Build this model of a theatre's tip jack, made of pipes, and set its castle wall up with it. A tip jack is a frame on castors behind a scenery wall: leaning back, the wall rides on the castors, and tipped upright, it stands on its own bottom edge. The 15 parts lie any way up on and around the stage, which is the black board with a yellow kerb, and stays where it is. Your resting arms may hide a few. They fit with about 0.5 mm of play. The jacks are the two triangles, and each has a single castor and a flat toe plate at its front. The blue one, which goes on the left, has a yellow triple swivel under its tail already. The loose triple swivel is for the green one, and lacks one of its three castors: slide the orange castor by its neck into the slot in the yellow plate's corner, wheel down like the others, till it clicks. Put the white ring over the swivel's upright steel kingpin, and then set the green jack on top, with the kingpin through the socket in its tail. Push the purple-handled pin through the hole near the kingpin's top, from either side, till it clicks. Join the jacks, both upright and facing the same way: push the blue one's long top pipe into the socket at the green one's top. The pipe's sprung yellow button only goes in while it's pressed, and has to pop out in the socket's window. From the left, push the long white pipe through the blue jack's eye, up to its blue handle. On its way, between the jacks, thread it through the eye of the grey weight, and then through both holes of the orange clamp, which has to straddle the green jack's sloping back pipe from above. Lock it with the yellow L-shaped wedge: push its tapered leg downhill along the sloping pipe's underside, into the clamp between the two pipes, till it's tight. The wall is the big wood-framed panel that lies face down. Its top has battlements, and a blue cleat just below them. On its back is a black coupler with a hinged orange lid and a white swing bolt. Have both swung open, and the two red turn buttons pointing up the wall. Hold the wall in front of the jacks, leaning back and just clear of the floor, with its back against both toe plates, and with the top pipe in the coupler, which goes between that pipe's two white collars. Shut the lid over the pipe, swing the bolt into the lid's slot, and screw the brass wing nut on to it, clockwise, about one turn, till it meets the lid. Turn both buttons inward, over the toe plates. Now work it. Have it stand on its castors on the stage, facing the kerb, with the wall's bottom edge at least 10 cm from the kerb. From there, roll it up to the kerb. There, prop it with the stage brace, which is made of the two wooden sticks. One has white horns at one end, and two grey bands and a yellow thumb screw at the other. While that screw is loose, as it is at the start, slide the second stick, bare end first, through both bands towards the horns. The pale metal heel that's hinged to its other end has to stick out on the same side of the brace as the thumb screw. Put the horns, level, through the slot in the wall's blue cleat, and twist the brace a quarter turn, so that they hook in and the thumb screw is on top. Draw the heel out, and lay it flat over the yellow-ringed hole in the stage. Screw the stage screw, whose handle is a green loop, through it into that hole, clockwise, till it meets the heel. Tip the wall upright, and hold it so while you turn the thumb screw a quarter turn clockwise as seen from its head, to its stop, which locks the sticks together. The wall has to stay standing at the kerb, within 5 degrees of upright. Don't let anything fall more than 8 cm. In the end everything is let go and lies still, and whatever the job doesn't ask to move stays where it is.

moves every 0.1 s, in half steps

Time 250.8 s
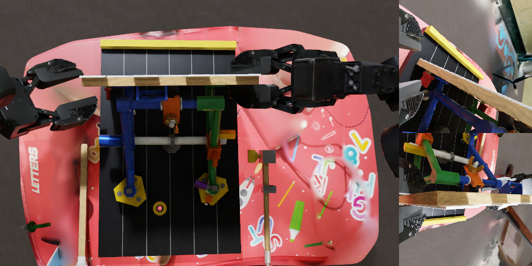C580 R522670300428568514495474597015e601617211 L462694302573554542551499414045e393612206

L522514509500498502500
L518510505
L516504499
L514500497
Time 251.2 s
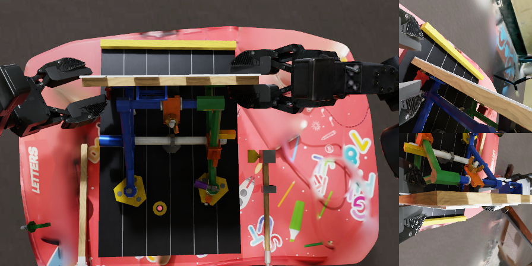C580 R522670300428568514495474597015e601617211 L465695303572555543552500414045e395613207

L516500499
L516504499
L516506499
L512508499
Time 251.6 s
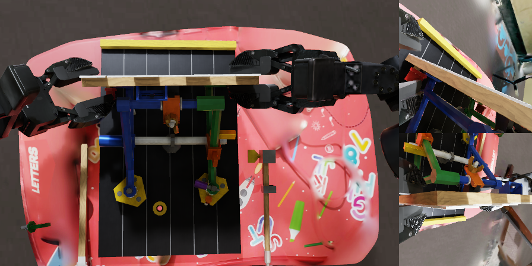C580 R522670300428568514495474597015e601617211 L468695303572555543552500414045e397614208

L510510500
L508512502
L508512502
L506514502
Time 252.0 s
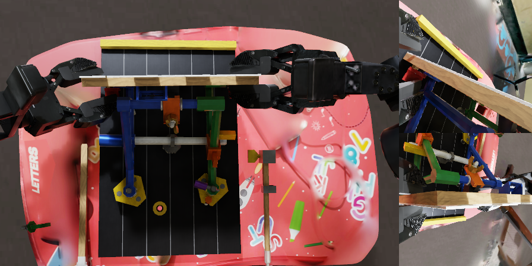C580 R522670300428568514495475597015e601617211 L470697304572555543552500414045e398615209

L504514502
L502510500
L500506498
L481486483
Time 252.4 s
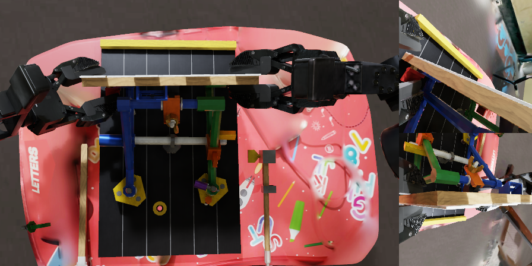C580 R523670300428568514495474597015e601617211 L470697304572554543551500414045e399615209

L463464472
L467476482
L488494493
L502502494
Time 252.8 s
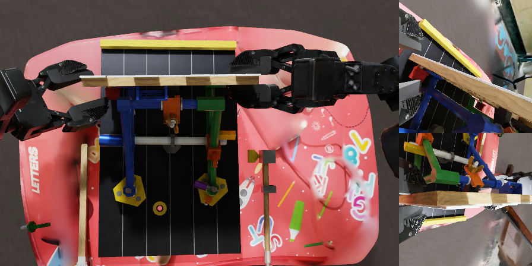C580 R523670300428568514495474597015e601617211 L466693301572554543551500414045e393611206

L498504496
L498504498
L498504498
L496504496
L498504496
L498504498
L498502498
L498502498
L498502498
hold
L492476490506512510500
L485448483511522521500
L481432487515526525500
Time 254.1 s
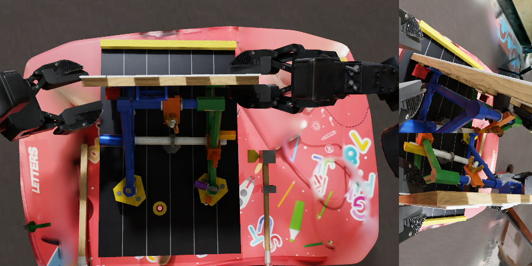C580 R523670300428568514495474597015e601617211 L464687298570560539542509410045e389606205

L485430485515526525500
L483434483513526525500
L483432483513526525500
L483432485515526525500
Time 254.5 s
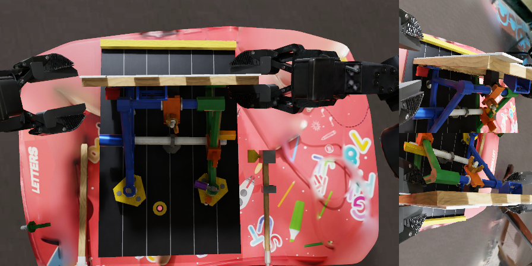C580 R523670300428568514495474597015e601617211 L461673295565569532521524405045e382596204

L485434485515526525500
L483434487515526525500
L483432485515526525500
L481432487515526525500
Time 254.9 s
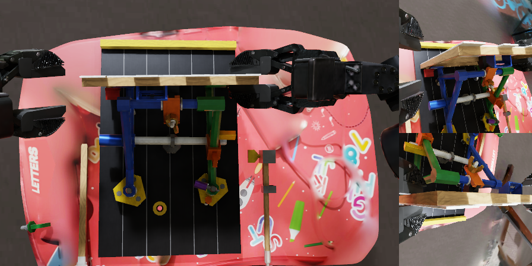C580 R523670300428568514495474597015e601617211 L458660291557577527496536407045e377588203

L483434485513526525500e487474489
L485434485515524525500e489478489
L487432483515524523500
L493436472515526523495
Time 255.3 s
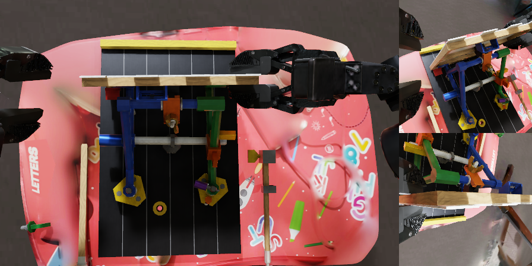C580 R523670300428568514495474597015e601617211 L454647286547585525472541413044e375582201

L498438468515526525495
L510454453515526525495
L517464449515526523500
L523482441513526523500
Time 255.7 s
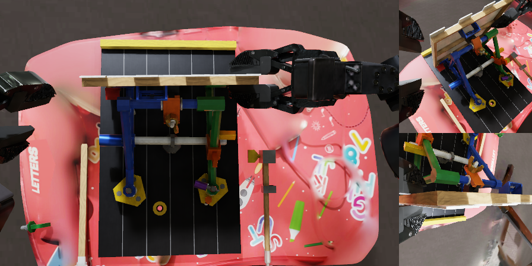C580 R523670300428568514495474597015e601617211 L457638277536590526449543426039e373578199

L527490441515526525500
L533502438513526525500
L539506440513528523500
L546522450511528523500
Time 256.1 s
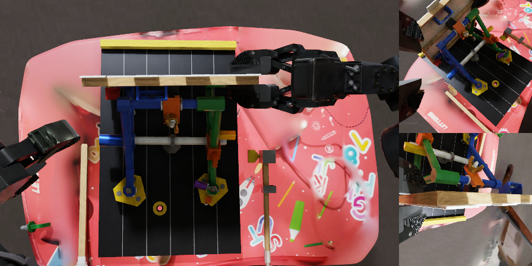C580 R523670300428568514495474597015e601617211 L463639265524592530428538442039e375580202

L548534460511526523500
L547548480511528523500
L542558496511528523500
L535562512511526525500e544554542
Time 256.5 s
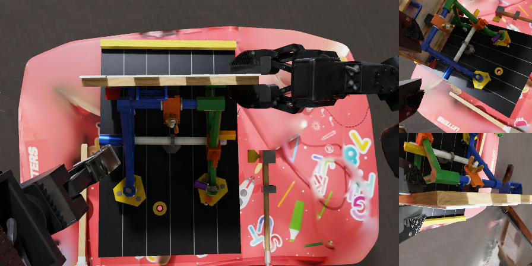C580 R523670300428568514495474597015e601617211 L471648263513592536412528460039e382590211

L531562518511526525500e546550538
L529562523511526523500
L525562523511526525500
L523560523511526523500
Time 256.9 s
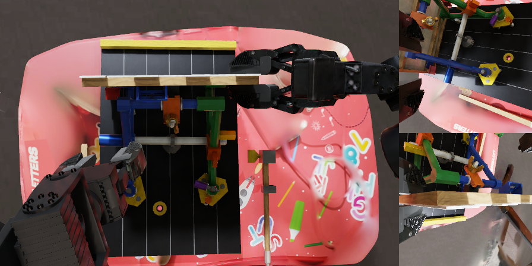C580 R523670300428568514495474597015e601617211 L476660268504590543403513480039e391598219

L519552521511522519500
L513538515509516516500
L508532510505510512500
L506528510502508508500
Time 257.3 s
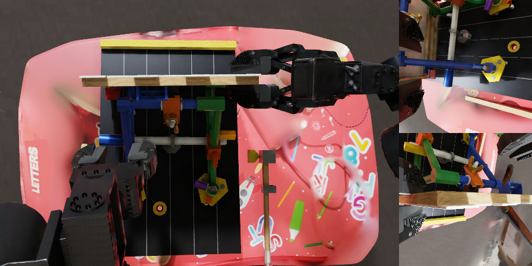C580 R523670300428568514495474597015e601617211 L479668271499588548401505490039e396600222

L504526508502506506500
L502520506502504504500
L502518504
L502516504500504502500
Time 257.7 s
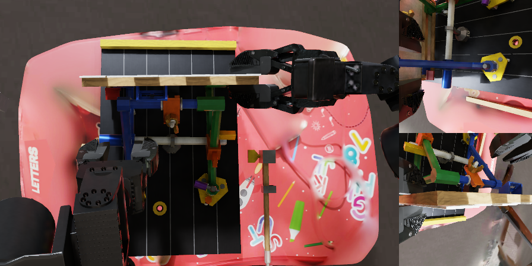C580 R523670300428568514495474597015e601617211 L479672273498587549400502493039e398601223

L504516502502504504500
L504516502502504504500
L502516500
L500508502
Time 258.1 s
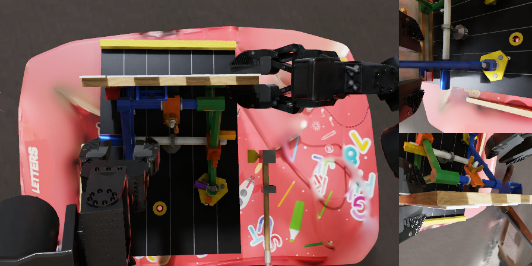C580 R523670300428568514495474597015e601617211 L479674274498587550400500495039e399602224

L502504500
L502502498
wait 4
L502518508500502500492
L503530516500502500492
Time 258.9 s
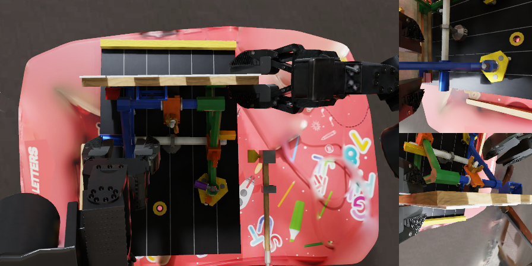C580 R523670300428568514495474597015e601617211 L480677275498587550400500496036e399603224

L499524512500500502494
L500520510
L502520510
L500520510
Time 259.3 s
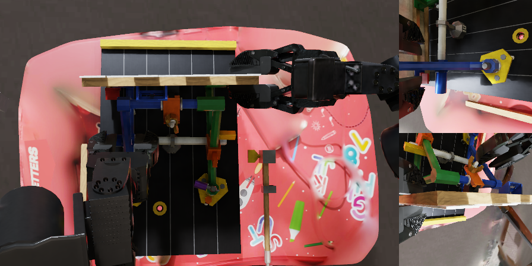C580 R523670300428568514495474597015e601617211 L480681278498587550400500496032e401604224

L500516508
L500510504
L500510504
L500512506
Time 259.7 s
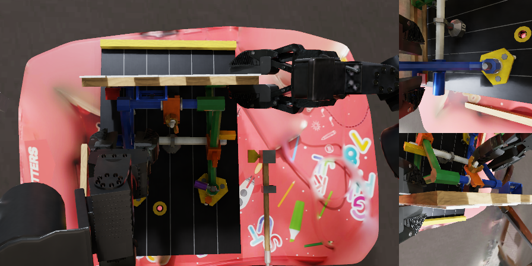C580 R523670300428568514495474597015e601617211 L480683279498587550400500496032e402604224

L500512508
L500512508
L500508504500500498468
L500504500500500498468
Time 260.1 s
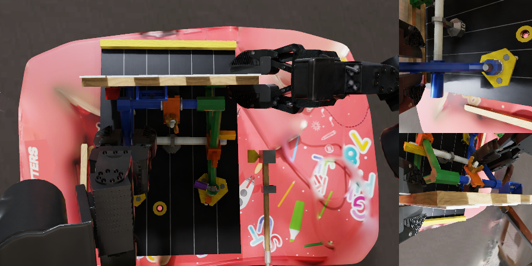C580 R523670300428568514495474597015e601617211 L480685280498587550400500496018e402605225

L498502500500498500478
L502500500500498500486
L502500500500500500486
L502500500500500500486
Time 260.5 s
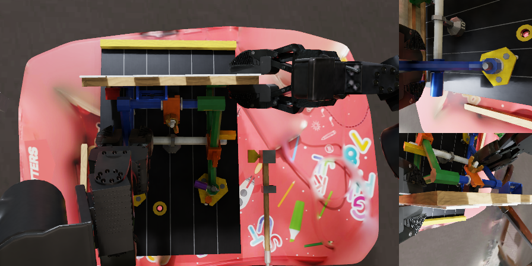C580 R523670300428568514495474597015e601617211 L479685280498587550400500496014e402605225

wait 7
R500500500500500500514
R500500500500500500511
R500502500500500500509
hold
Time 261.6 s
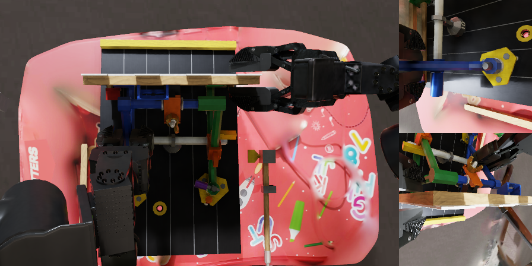C580 R522670300428568514495474596024e601617212 L480685280498587550400500496014e402605225

hold
R504502502
R504502502
R532496500496506502507
R560488499494512504507
R552492501496510502505
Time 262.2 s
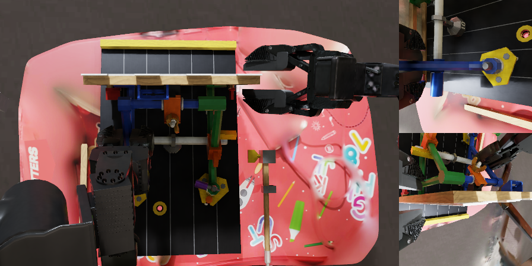C580 R529669300427567516500477597030e604616209 L480685280498587550400500496014e402605225

R530520504494516506509
R524544507489524513508
R528562507485528515512
R525562511485530515509
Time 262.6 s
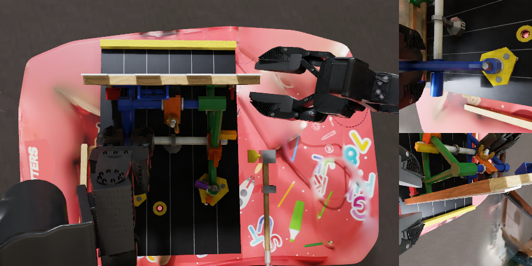C580 R533677302424561524518484597041e603619205 L480685280498587550400500496014e402605225

R516538505490518506506
R514534503492514506500
R512534509492518508500
R512542503490518508500
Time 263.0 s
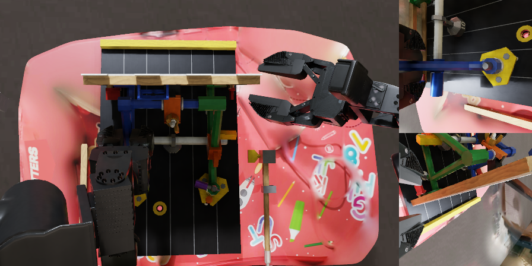C580 R534683303424558529528491595045e600622203 L480685280498587550400500496014e402605225

R510524503494510504500
R510518503496508504500
R508518506496510504500
R508522504494510504500
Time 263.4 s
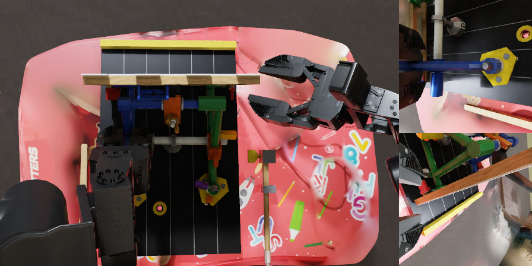C580 R535688303424556532536495593045e598624202 L480685280498587550400500496014e402605225

R508518504494508504500
R510516503496508502500
R508516504496508502500
R508516502496508504500
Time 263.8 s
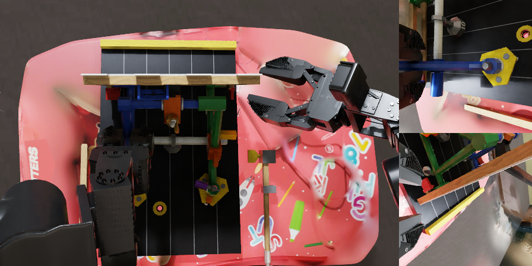C580 R536691304424555535541499591045e597625202 L480685280498587550400500496014e402605225

R508514502496506502500
R506508500
R504502502
R504502502
R504500502
R504500502
R504500502
R504500502
R504500502
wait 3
R490508502
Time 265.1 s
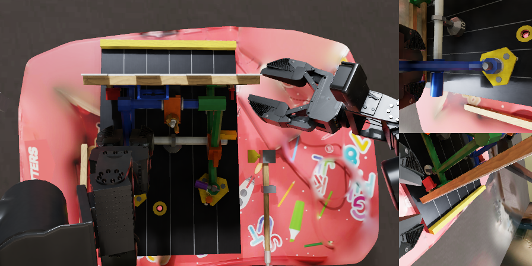C580 R537692304424555536543500590045e596625202 L480685280498587550400500496014e402605225

R478516505
R470520503
R470520503
R478512501
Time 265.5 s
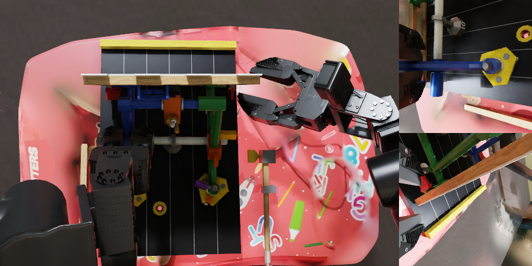C580 R532695306424555536543501590045e592627204 L480685280498587550400500496014e402605225

R482504499
R486500499
R482498497
R482502497
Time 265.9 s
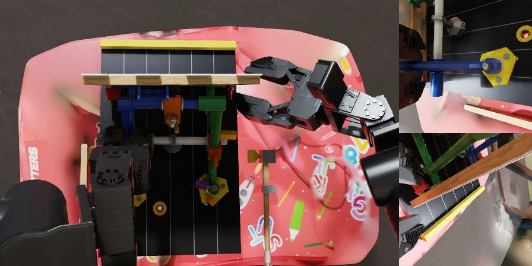C580 R529695306424555536543500590045e591627204 L480685280498587550400500496014e402605225

R482506497
R484508497
R488510499
R488512501
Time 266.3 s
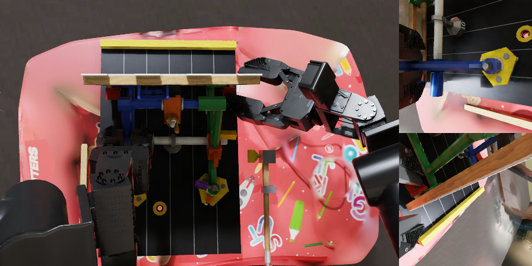C580 R527697306424555536543501590045e590628204 L480685280498587550400500496014e402605225

R488514501
R492514500
R494514500
R498510500
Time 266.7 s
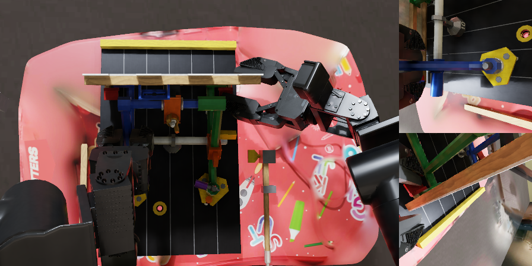C580 R525698306424554536543500590045e588628205 L480685280498587550400500496014e402605225

R500508498
R519486487
R539466476
R527472483
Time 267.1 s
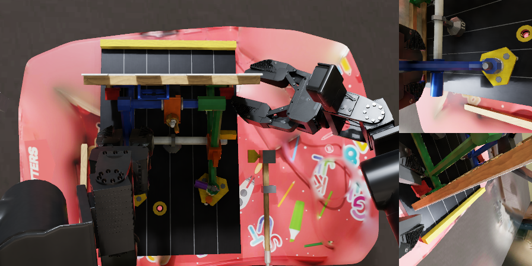C580 R530695304424555536543500590046e592627203 L480685280498587550400500496014e402605225

R504490494
R494500496
R496502496
R498502496
R498500496
hold
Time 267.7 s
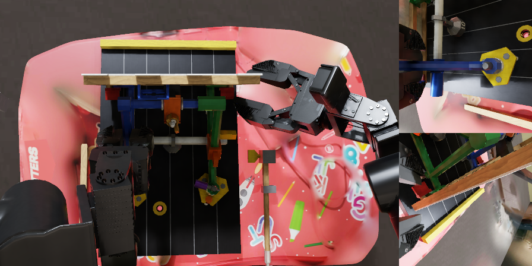C580 R530694304424555536543500590045e594627201 L480685280498587550400500496014e402605225

hold
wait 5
R524484491
R545468482
R537476488
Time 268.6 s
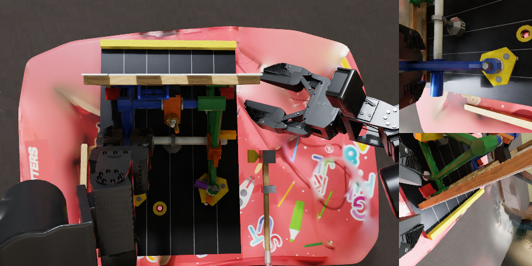C580 R535690301424555536543500590045e598625198 L480685280498587550400500496014e402605225

R533474486
R543466480
R539476488
R512490495 L501502482
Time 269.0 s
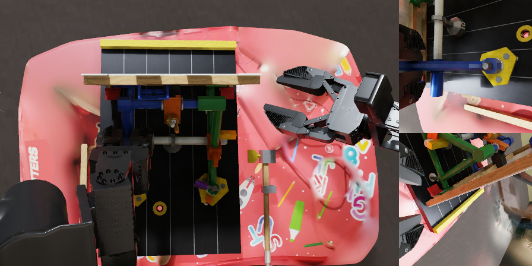C580 R542685299424555536543500590045e603623195 L480685279498587550400500496014e402605224

L502502464
L502502458
L502502464
L501504472
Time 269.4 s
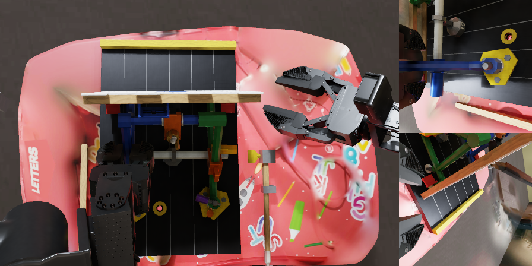C580 R542685298424555535543500590045e603623195 L480685273498586550400500496014e401606222

L501504482
L499504484
L499504482
L499504480
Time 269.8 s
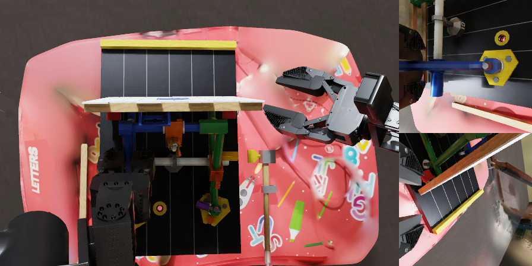C580 R542685298424555535543500590045e603623195 L481685270498586551400500496014e401607221

L499504480
L499504480
L499504482
L497504488
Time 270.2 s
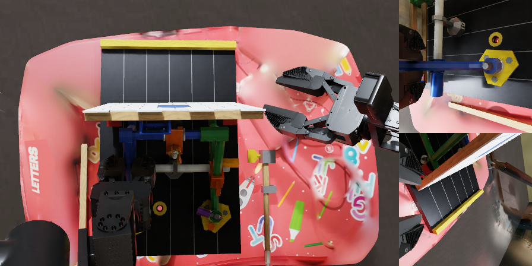C580 R542685298424555535543500590045e603623195 L481685267498586551400501496014e401608220

L498504492
L496504494
L496504496
L496504496
L496504496
L496504496
L496504496
L498504496
L498504496
L498504496
L498504498
L498504498
L498504498
L498504496498502500514
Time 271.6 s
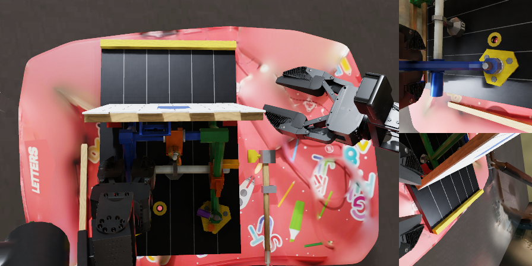C580 R542685298424555535543500590045e603623195 L481685267499586550400501496014e400608220

L498504496498502500509
L496502500500500502507
L502496506
L502496506
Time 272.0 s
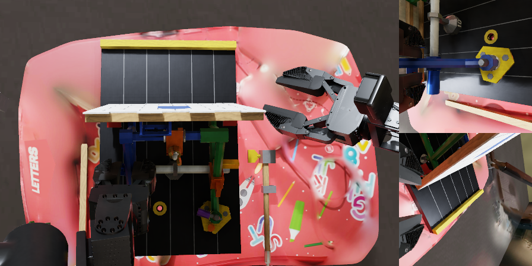C580 R542685298424555535543500590045e603623195 L480686266498587549400500496022e400608220

L504496504
L502496506
L502496506
L504496506
L504496506
L504496504
L502496504
L502494506
L504494506
L504494506
L502494506
L502494506
L504494506
L504494506
L502494506
L502494506
L504494506
L502494506502500498478
L502494506502500498478
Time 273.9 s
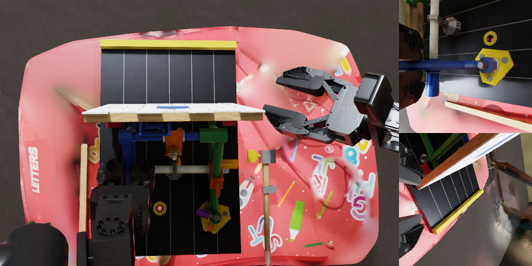C580 R542685298424555535543500590045e603623195 L481686266499587549400500497014e400608220

L500496506502500500485
L500496506502500500486
L500496506502500500486
L500496506502500500486
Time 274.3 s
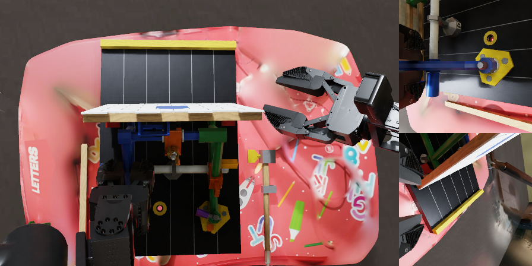C580 R542685298424555535543500590045e603623195 L480686266499587549400500497014e400608220

L500496532
L497496556
L495496568
L495498566
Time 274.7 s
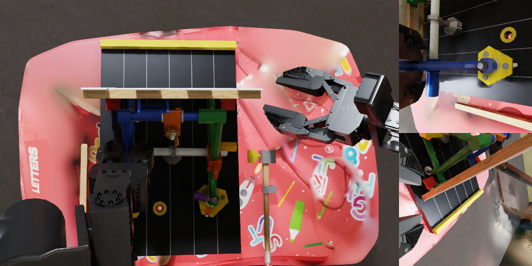C580 R542685298424555535543500590045e603623195 L480686275499587550400500497014e401606223

L495498566
L497498558500502500490
L498498538
L500498532
